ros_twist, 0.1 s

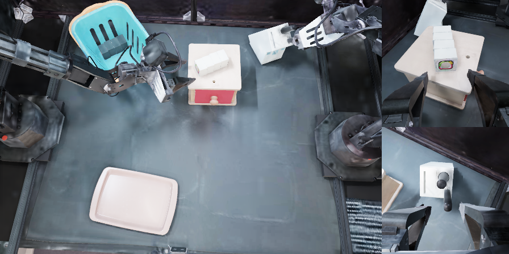R 251 -301 174, 48 25 -84, 48 -88 1, 40. L 149 8 138, 41 -85 -34, -90 -44 0, 57. Camera -283 -21 827, 36 1 -93, 6 -100 1

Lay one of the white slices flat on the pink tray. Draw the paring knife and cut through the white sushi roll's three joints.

right_twist: {linear: {x: 0.000, y: 0.000, z: 0.000}, angular: {x: 0.00, y: 0.00, z: 0.00}}
right_gripper: {position: 0.040}
left_twist: {linear: {x: 0.000, y: -0.003, z: 0.009}, angular: {x: 0.03, y: -0.01, z: -0.01}}
left_gripper: {position: 0.056}
